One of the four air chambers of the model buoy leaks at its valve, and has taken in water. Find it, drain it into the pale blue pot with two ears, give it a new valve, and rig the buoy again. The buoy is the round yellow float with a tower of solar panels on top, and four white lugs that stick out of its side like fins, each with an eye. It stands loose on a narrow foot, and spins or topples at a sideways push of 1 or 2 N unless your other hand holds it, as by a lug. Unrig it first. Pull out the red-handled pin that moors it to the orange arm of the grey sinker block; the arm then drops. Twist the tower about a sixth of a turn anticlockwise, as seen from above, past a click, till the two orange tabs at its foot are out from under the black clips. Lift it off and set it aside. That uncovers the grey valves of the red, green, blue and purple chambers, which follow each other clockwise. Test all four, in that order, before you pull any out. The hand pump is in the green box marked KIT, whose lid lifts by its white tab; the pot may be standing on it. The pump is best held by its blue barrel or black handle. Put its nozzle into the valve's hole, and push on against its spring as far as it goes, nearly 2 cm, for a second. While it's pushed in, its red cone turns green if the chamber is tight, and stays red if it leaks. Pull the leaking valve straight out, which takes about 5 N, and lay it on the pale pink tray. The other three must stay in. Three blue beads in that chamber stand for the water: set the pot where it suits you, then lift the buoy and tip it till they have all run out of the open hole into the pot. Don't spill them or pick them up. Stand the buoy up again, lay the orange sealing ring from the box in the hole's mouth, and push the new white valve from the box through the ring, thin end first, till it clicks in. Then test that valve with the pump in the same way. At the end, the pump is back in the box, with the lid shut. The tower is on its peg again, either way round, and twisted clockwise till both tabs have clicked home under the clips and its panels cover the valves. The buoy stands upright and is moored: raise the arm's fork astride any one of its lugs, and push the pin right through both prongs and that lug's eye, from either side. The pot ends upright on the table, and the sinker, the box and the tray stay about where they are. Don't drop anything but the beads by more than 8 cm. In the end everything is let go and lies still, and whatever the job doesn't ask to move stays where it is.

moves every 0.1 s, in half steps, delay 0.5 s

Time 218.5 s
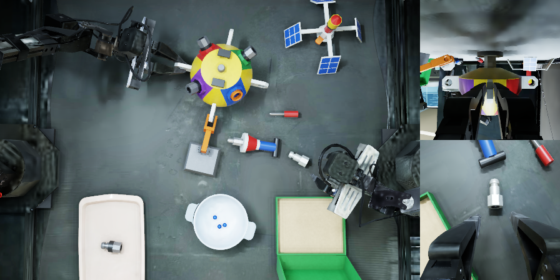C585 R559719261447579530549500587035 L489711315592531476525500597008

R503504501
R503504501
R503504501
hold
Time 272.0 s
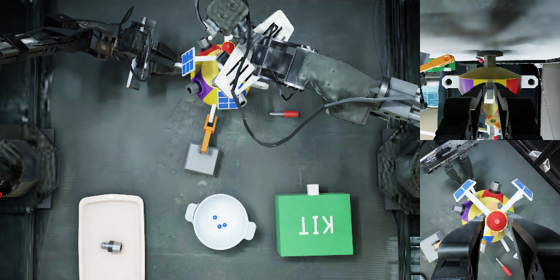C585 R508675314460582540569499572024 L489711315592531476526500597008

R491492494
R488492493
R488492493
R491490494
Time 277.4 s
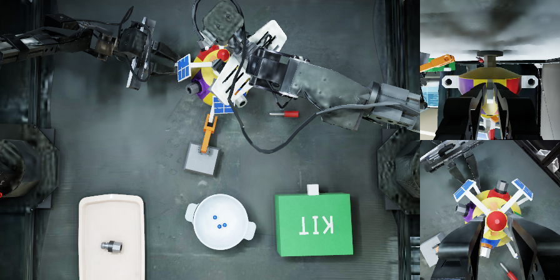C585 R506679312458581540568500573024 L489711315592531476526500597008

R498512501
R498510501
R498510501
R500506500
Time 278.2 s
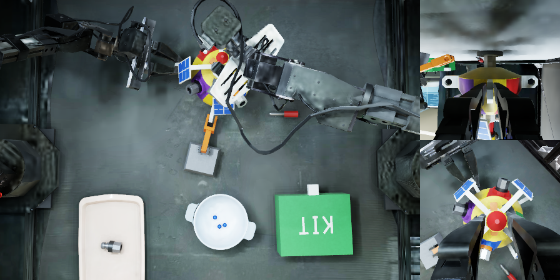C585 R506683312459582540568499573024 L489711315592531476526500597008

R500504500
hold
R500500500500510500490
R501502502500522500490
R501502502500534500490
R501502502500540500490
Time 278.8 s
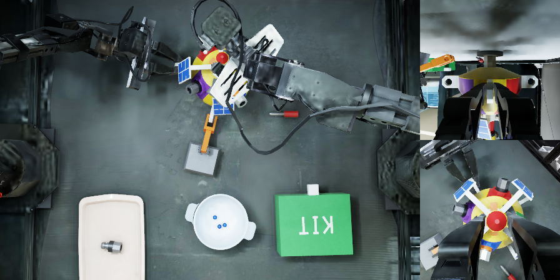C585 R506683312458582540568499573024 L489711315592531476526500597008

R501500502502544499490
R501500502501544497490
R500502500499544498490
R501500502499546498490
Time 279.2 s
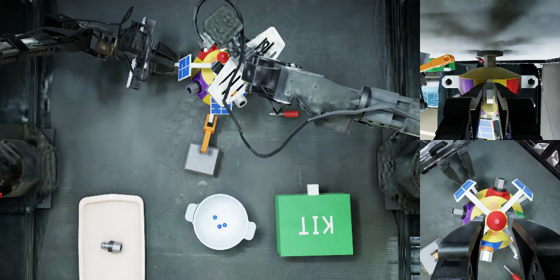C585 R507683313463581545577500564024 L489711315592531476526500597008

R501500502499546498490
R502500499499546498490
R502502499499546498490
R502502499499546498490
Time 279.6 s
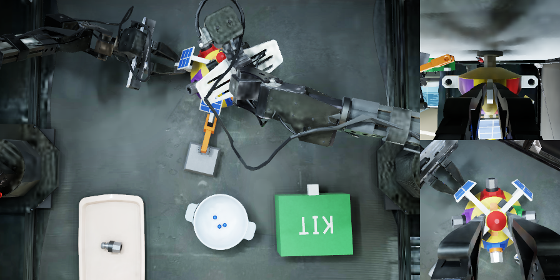C585 R508683313476581554591500541024 L489711315592531476526500597008

R502500499500546500490
R503500498500546500490
R502500496498542501490
R503500498498538501490
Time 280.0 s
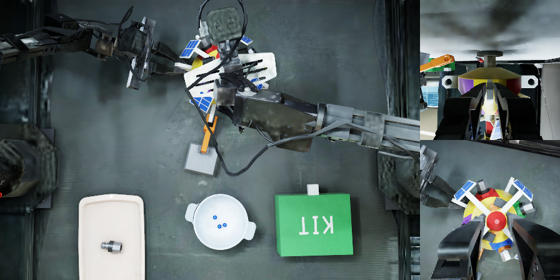C585 R509683313492581558599500513024 L489711315592531476526500597008

R501500497497528499490
R501500497499520498490
R502500499498512501490
R501500497498506501490
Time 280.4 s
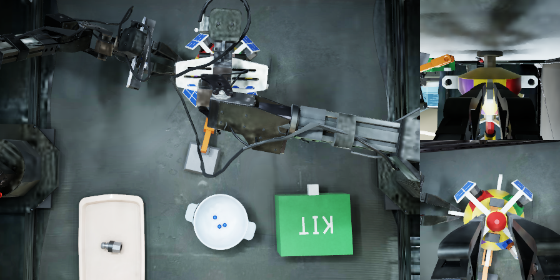C585 R510683312506581559599501489024 L489711315592531476526500597008

hold
hold
hold
hold
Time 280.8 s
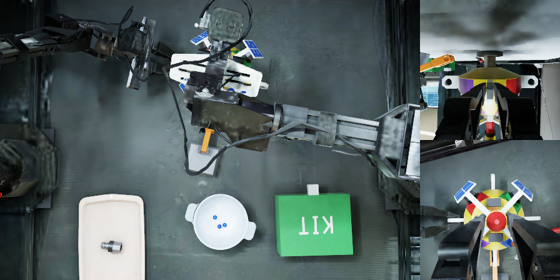C585 R510683311515581557596500473024 L489711315592531476526500597008

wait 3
R501500497498502501523
R500500500498502501523
R500498500498502501519
R502492503
R501490502
R500492500
R501494502
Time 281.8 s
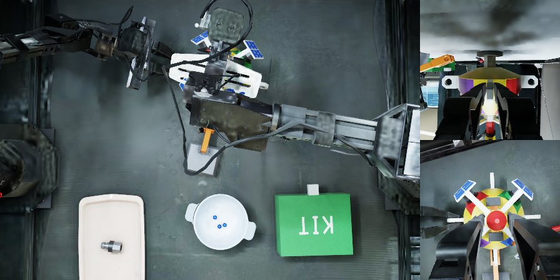C585 R510684311516581556596500473034 L489711315592531476526500597008

R501494502
R501494502
R499484496502500503500
R495476486502496506500
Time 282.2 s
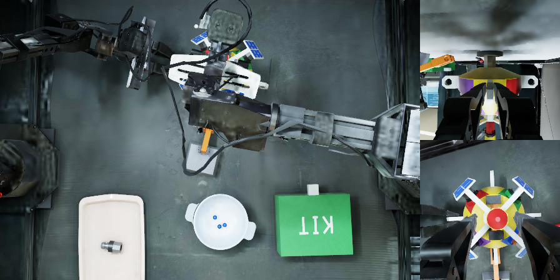C585 R510684311516582555596500472045 L489711315592531476526500597008

R492454474502492511500
R489436459503486515500
R520438458508464509500
R551446458514442503500
R575464471519428499500
R580482479522424500500
R580498487524424500500
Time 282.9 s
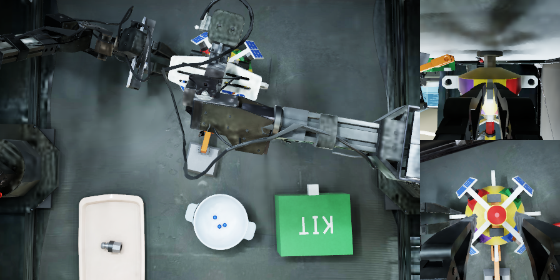C585 R509679308511582557597505475045 L489711315592531476526500597008

R577508489526426499500
R570520486527426501500
R568530486529426500500
R568544490532430500500
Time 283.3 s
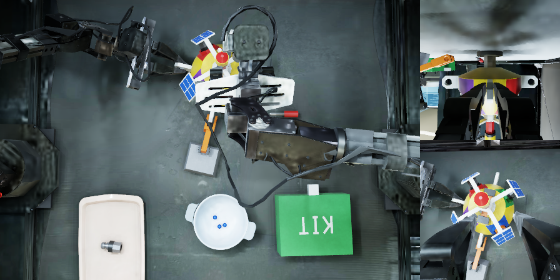C585 R518671304486576564599507514045 L489711315592531476526500597008

R564556488533432499500
R559570487535432495494
R556580484536432493494
R555594482537434490494
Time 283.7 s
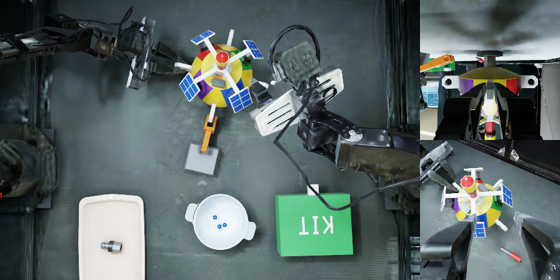C585 R528670302459566563585503553045 L489711315592531476526500597008

R554602480534436489500
R552612477524440489500
R551618475513446491500
R550630474492454496495
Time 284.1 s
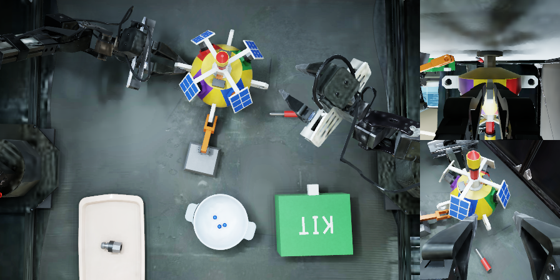C585 R537675301433552553555487582042 L489711315592531476526500597008

R550634474473462499495
R543626474453474505494
R534614472442484510500
R522588475448494509500
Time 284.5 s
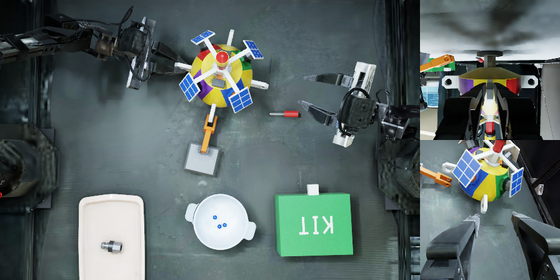C585 R545691298417546532514462591038 L489711315592531476526500597008

R512566482457498505500
R504544488472500502500
R502530492481502501500
R503520491487502499500
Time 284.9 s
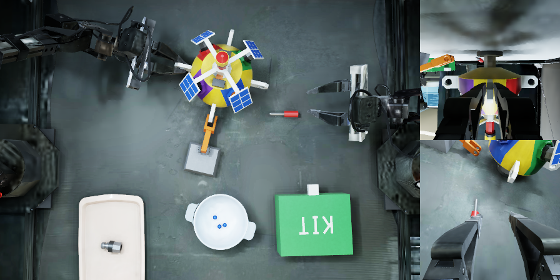C585 R551712294413549506495479598031 L489711315592531476526500597008

R503512493493504500500
R503506493494504499500
R504506495493504500500
R503506491493502500500
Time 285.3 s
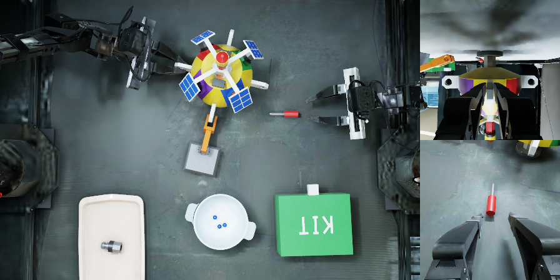C585 R552721293412548496493495600030 L489711315592531476526500597008

R503506491494502502500
R504506492493504500500
R504504495
R504504495
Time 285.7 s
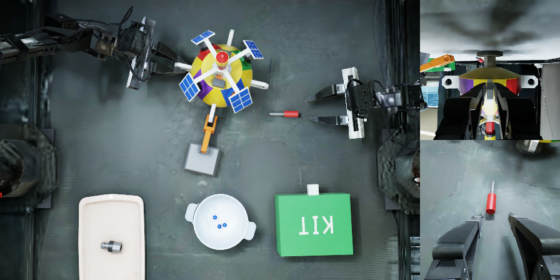C585 R552722293412548496493496600030 L489711315592531476526500597008

R502504496
R502502496
hold
hold
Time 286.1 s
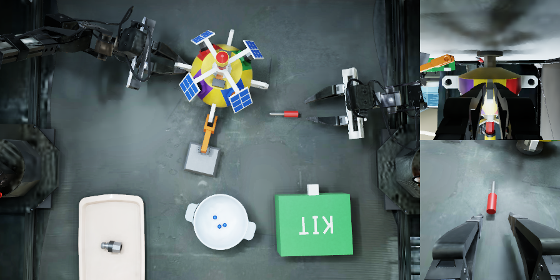C585 R552722293412547496494498600030 L489711315592531476526500597008

hold
hold
hold
hold
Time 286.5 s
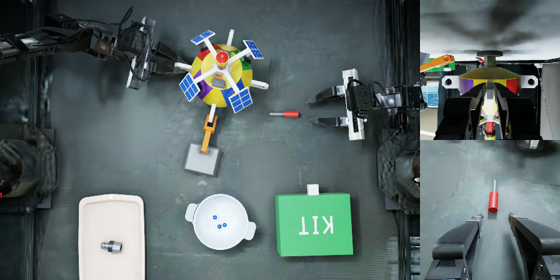C585 R553723292412548496495499600030 L489711315592531476526500597008

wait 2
R484508498502508499500
R471516496502516499500
R462524490500512500500
R463524491499508498500
R469520497
R472514497
R477510501
R482506505
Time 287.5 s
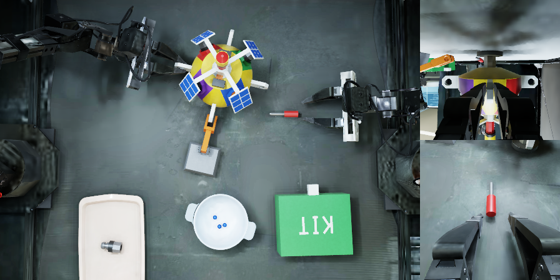C585 R550724292412547502501499600030 L489711315592531476526500597008

R487504502
R491504504
R493504500
R494504499
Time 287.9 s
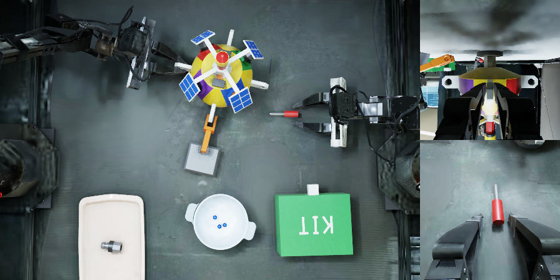C585 R546727291413548504505501600030 L489711315592531476526500597008

R494504499
R496504501503496501490
R497504499502496499490
R497504502502498499494
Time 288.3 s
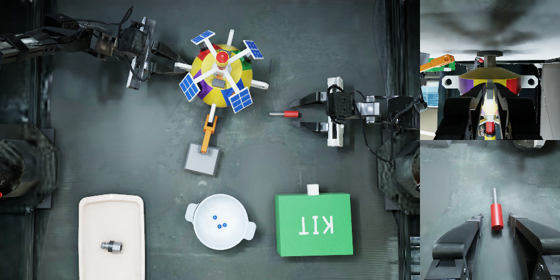C585 R544727291412547504505500600030 L489711315592531476526500597008

R497502502
R498502504
R498504504
R499504503502500499479
R501502504502500499479
R502504503502500499487
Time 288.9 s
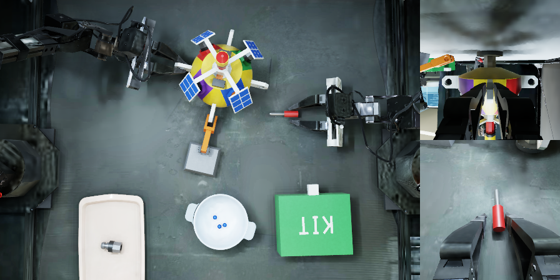C585 R544727291412547503504500600021 L489711315592531476526500597008

R499502503502500499487
R499502503502500499487
hold
hold
hold
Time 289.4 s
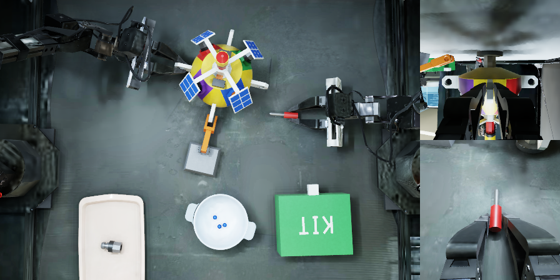C585 R544727291412547503504500600014 L489711315592531476526500597008

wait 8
R495492503506498501490
R489482502508496504490
R472474495511498505490
R454468490513502505490
R438472479509508503490
R432480478506516501490
R428486479500524500490
R425490478496528501490
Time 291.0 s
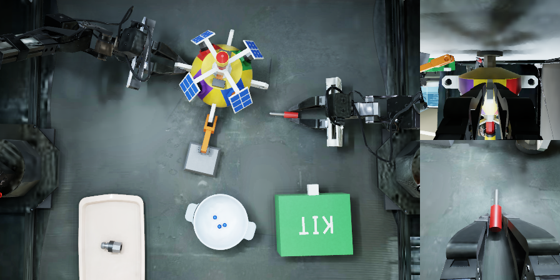C585 R543727291412547504504499600014 L489711315592531476526500597008

R421492483492526503490
R417496488492520506490
R432500495496510505490
R443500502499504506490
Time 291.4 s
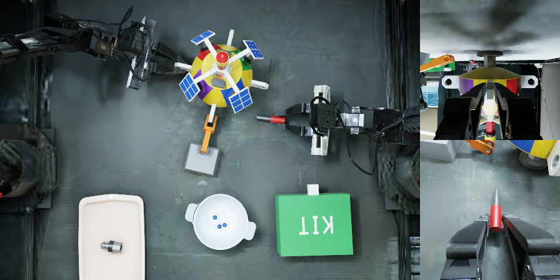C585 R533725287413548513512495599014 L489711315592531476526500597008

R460498505
R471496503
R480492499
R486490500
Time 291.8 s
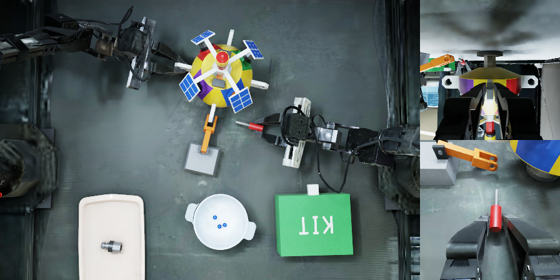C585 R522725284415549521523499597014 L489711315592531476526500597008

R489490498503498505490
R489490498
R489490498
R489490498
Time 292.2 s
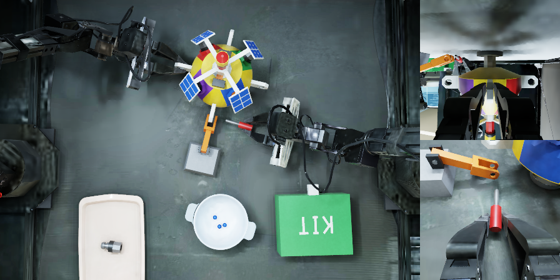C585 R518726285415549522525500597014 L489711315592531476526500597008

R492492498
R493492497
R496494498
hold
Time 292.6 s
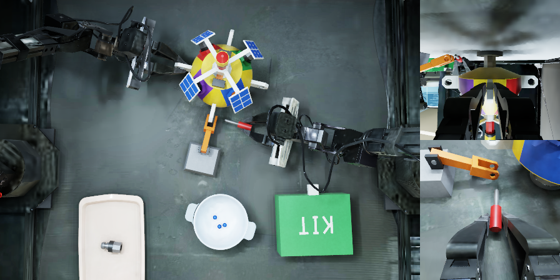C585 R517726285415548522525500597014 L489711315592531476526500597008

R497498502
R498498501
hold
hold
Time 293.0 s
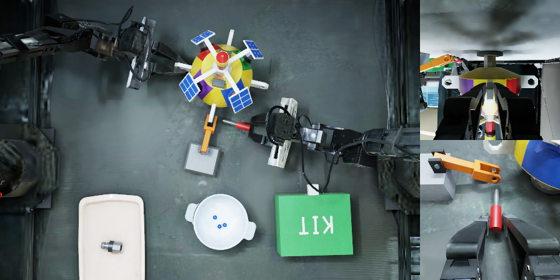C585 R516726285415547522525500597014 L489711315592531476526500597008

hold
hold
hold
hold
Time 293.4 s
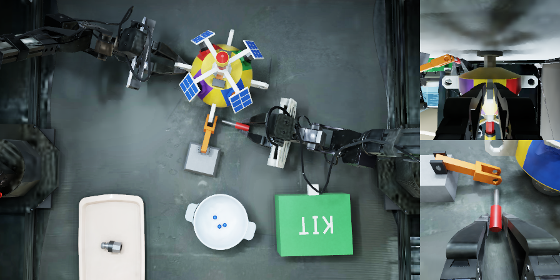C585 R516725285414547522524499597013 L489711315592531476526500597008

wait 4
R497498502499496503490
R494498502500492507490
R492496506500490510490
R494500509500490510490
R494502506499494506490
R499502506
R499506503
R501506504
R501504504
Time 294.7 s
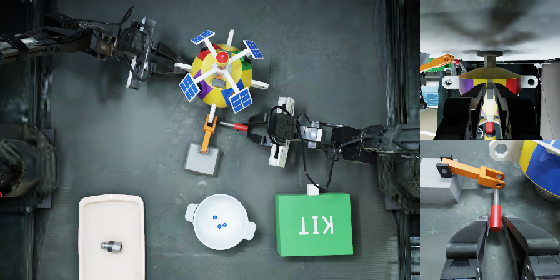C585 R514724284411542516518500598013 L489711315592531476526500597008

R501504504
R501502504
R501502504
R501504502
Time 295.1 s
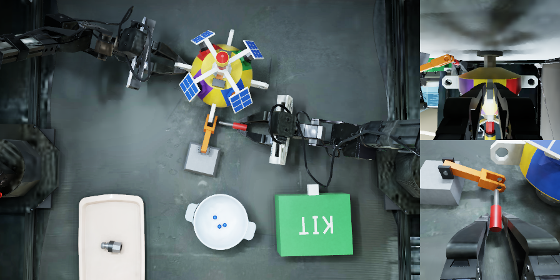C585 R514724284410541515516500599013 L489711315592531476526500597008

hold
hold
hold
hold
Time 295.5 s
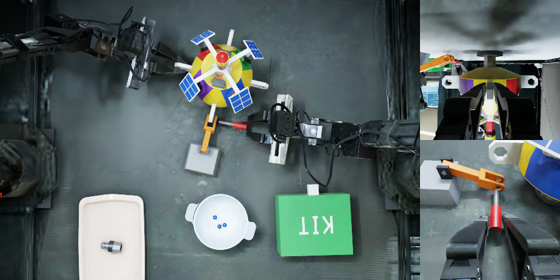C585 R514724285410541515517500599013 L489711315592531476526500597008

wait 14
R500498500
R497494502498502501490
R496496498
R493494500
R492494498
R491494501
R491496501
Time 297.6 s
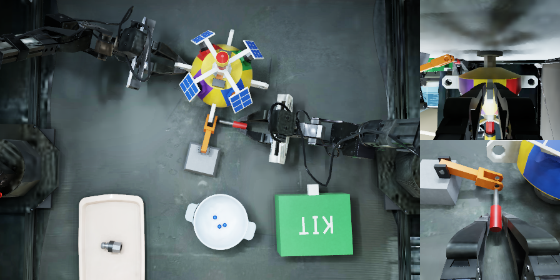C585 R514725285410541516518501598013 L489711315592531476526500597008

R491496501
R493498500
R493498497
R495498496
